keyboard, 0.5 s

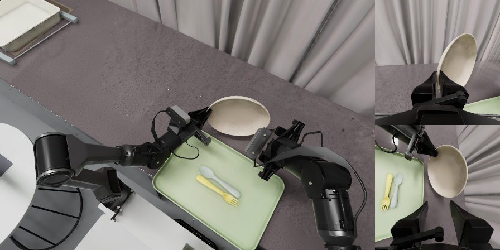R 210 590 257, -16 75 64, 50 -50 71, 49. L 62 659 384, 73 6 68, 68 -5 -73, 5. Camera 802, 0 89 46, 100 0 0

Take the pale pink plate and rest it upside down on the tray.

R> d4 r6 w17 i3 q4 l3 z5 L> d5 r7 s10 i8 j3 x5
